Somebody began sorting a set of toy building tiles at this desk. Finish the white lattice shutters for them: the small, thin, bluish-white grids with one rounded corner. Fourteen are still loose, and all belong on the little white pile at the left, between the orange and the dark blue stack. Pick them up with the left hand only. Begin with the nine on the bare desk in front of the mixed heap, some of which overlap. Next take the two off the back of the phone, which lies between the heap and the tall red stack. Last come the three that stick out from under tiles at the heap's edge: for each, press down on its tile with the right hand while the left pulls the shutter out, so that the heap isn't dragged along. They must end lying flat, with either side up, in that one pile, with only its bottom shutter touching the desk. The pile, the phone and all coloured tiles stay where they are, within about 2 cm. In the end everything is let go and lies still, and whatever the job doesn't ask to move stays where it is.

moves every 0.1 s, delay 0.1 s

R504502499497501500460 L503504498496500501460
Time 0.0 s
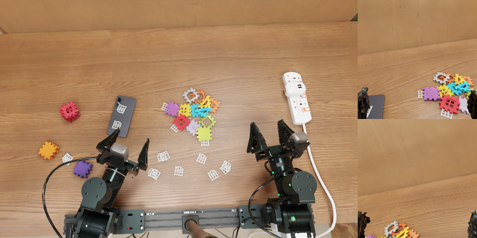C571 R560674306481499598593532519086 L465680297535508593594498465086

R508503499493502501460 L507508496492499502460
R515501497489503502460 L511510494486498504482
R519493495486504502461 L511506493483495505500
R520485494486503502473 L509499494483492505500
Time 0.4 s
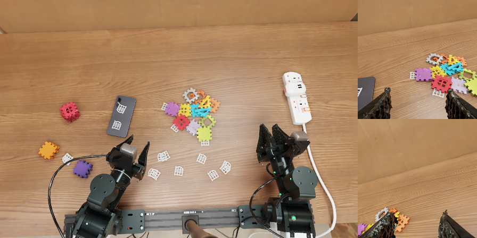C571 R565683306487515598593535507025 L470689295538526589592498461047

R518482494487501502493 L507495496484489504500
R517485495486500501500 L506497498484488503500
R515486496486499500500 L508498499484488503500
R516486497486499498500 L511498498483488502500
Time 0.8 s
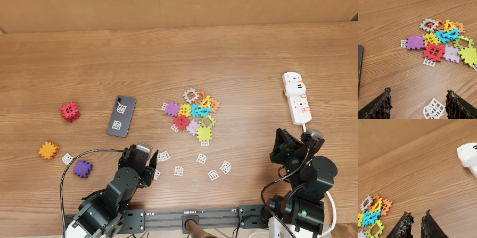C571 R574686303494540591590541488006 L475696290532552579593499463047

R519486498487499497500 L514498498483489501500
R522487500486499497500 L517498498483489500500
R523487500486500496500 L520499498483490499500
R524488501486500496500 L523501497482491499500
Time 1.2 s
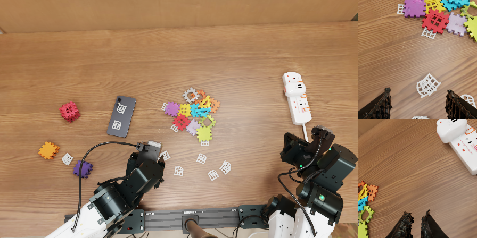C571 R581689301495562578587541473006 L479702287520574565595501470047

R527489501485501495500 L525502496481492499500
R531491501484502494500 L528504494480494499500
R533492501483503494500 L530504493480494498500
R535494500483504494500 L532506493479495499500
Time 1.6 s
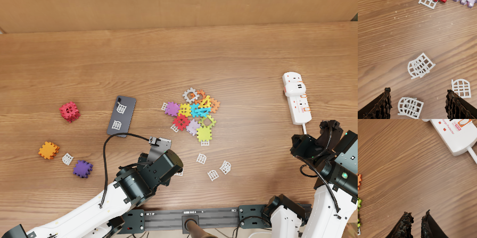C571 R587691299494579561585536461006 L483708284509589545597503476047

R536494500482504494500 L532508492479495499500
R537495499482504494500 L532509491478495500500
R537496499481504494500 L532509491478495500500
R537496499481504495500 L531507493481495499500
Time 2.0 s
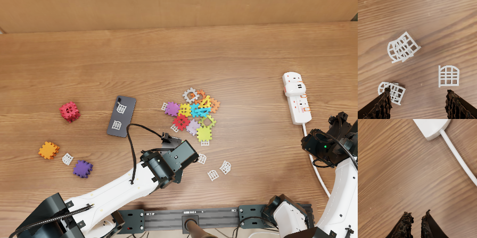C571 R595694297495592538582526449006 L489713280500598520598504480047

R536496499482504495500 L527505494485496498500
R530494501488503494500 L522500497490497497500
R527494501490502494500 L517497500494497497500
R524494501491502495500 L515496502496498497500
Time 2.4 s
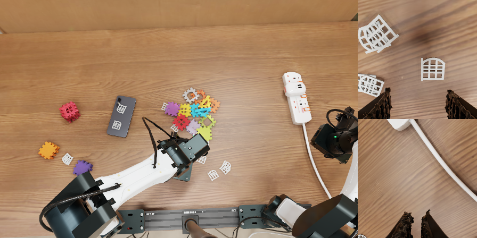C571 R602696296495598518580514442006 L494717277498600504598503482047

R524495502492503496500 L513496503498498497500
R522495502493503496500 L512496504498498497500
R519493502495502496500 L511495504499498498500
R518493503496502496500 L511495505
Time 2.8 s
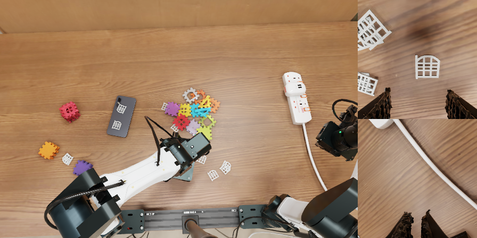C571 R607697295496600507579508440006 L495717277498600500598502483047

R518493503495503496500 L510495505500498498500
R519494503495503496500 L510495506501498497500
R517494503496503496500 L510494506501498497500
R514493504499502496500 L507496504
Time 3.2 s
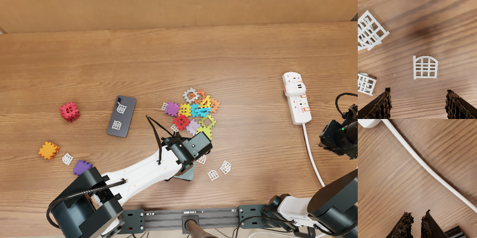C571 R609697295496600500578503438006 L496717277499600500599501483047

R512492504500501497500 L504498502
R511492505501501497500
R510493505502501497500
R510493505502501497500
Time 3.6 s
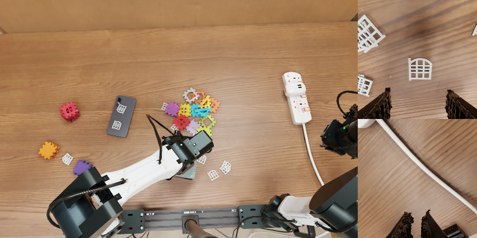C571 R610697294497600498578502437006 L498716278500600500599500484047

R508494504501500497500
R505496502
R502499501
hold
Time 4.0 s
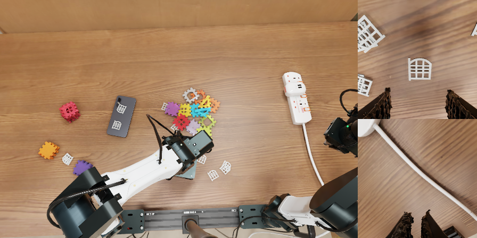C571 R612696295499600500578500437006 L498716278500600500599500485047

hold
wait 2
L502509501501500499500
L504517502502500497500
L501517500
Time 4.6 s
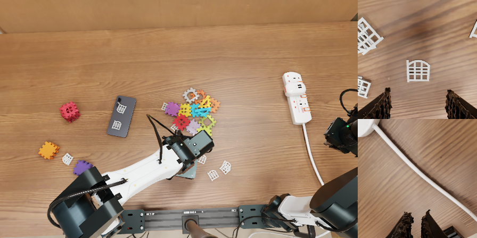C571 R612696295499600499578500437006 L499717279502600502599498485047

L493521494499500501500
L493522494500500501500
L493523494
L491519492499500502500
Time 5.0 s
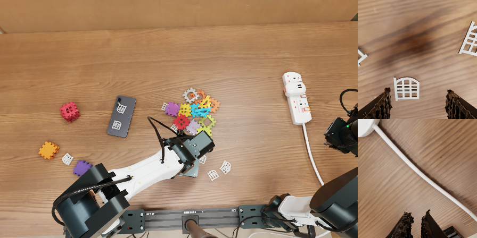C571 R612696295499600499578500437006 L501721281506600505599494485047

L490517491498500503500
L489515490497500504500
L488515490496500505500
L488516489496500505500
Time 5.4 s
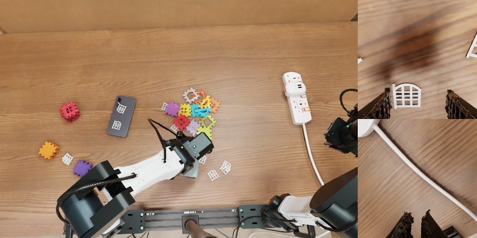C571 R612696295499600499578500437006 L501724280505600505599495485047

L488516489496500505500
L489514490497500504500
L490511491497500503500
L491508492498500503500
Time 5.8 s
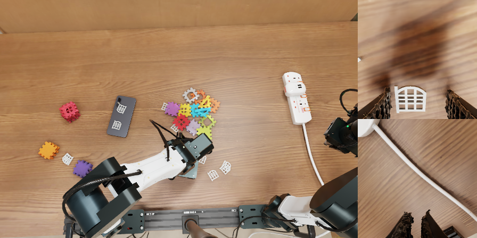C571 R612696295499600499578500437006 L500726280503600502599498485047

L491507492498500502500
L491507492
L491507492
L493505494
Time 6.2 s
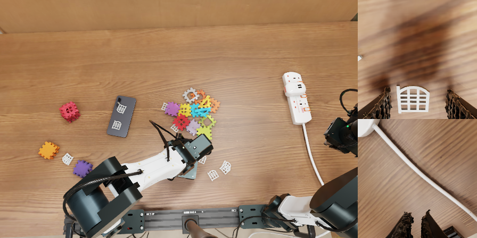C571 R612696295499600499578500437006 L499727279502600501599499485047

L497503497
L497503497
L497503497
L497503497
L497503497
L497503497
L497503497
L497503497
L497503497
L497503497
L497502497
L497501498
L498501498500500500476
L498501498500500500476
